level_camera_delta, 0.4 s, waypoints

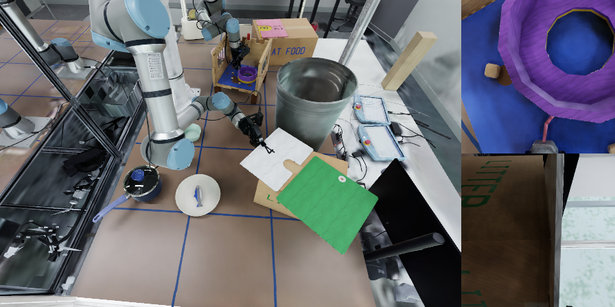R 151 769 576, 49 0 -87, 0 -100 0, 28. L 53 866 1374, 13 98 13, -67 19 -72, 27. Camera 991, 0 82 57, 100 0 0

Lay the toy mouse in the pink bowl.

R456497629510481529504 L477389469500500500473
